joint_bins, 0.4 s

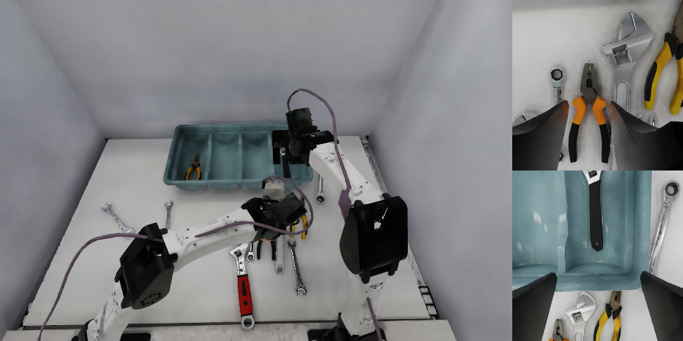R joints 14 113 101 -37 10 11, 497 -201 165, 68 -1 -73, 0 -100 0, 92. L joints -61 132 112 -46 -34 -49, 317 -112 66, 66 -3 -75, -6 -100 -2, 47. Camera -52 -66 799, 62 -2 -79, -2 -100 0

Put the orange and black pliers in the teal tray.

128 128 128 128 128 128 255 130 131 123 138 131 131 129
